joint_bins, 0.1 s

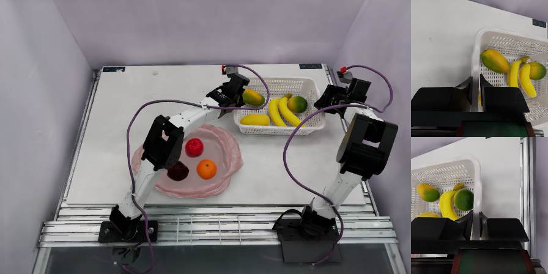R joints -24 109 70 -4 -29 -1, 470 -420 96, 79 18 -59, -1 -95 -31, 14. L joints -42 140 121 -22 -23 -37, 503 -91 96, 78 -18 -60, -3 -97 25, 14. Camera -181 10 958, 51 3 -86, -1 -100 -3

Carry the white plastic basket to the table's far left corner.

128 126 132 122 128 128 0 128 128 134 122 128 128 0
